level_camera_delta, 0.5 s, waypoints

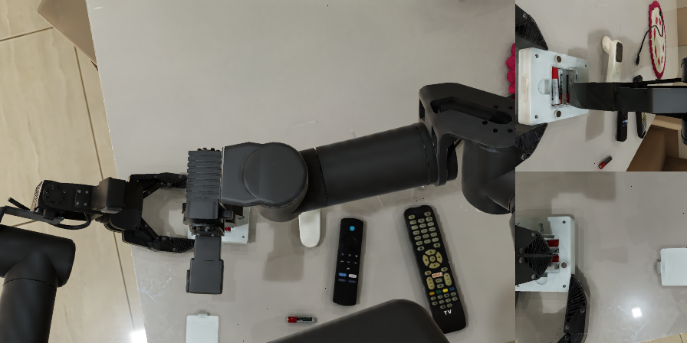R -72 1022 150, 0 100 0, -100 0 5, 0. L -93 1060 160, 90 42 -5, -5 0 -100, 82. Camera 1074, 0 98 22, 100 0 0

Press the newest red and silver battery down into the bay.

R502513504501500500500 L501500500501502500459
